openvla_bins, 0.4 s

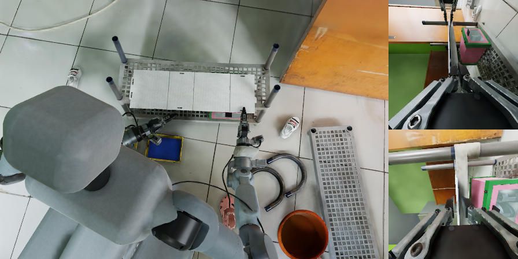R 206 -79 1350, 6 -96 29, -1 29 96, 19. L -81 -61 1363, 87 -45 21, -5 33 94, 4. Camera 1521, 0 -29 -96

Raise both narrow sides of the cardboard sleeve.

128 128 128 129 128 127 0 129 112 134 134 137 124 0
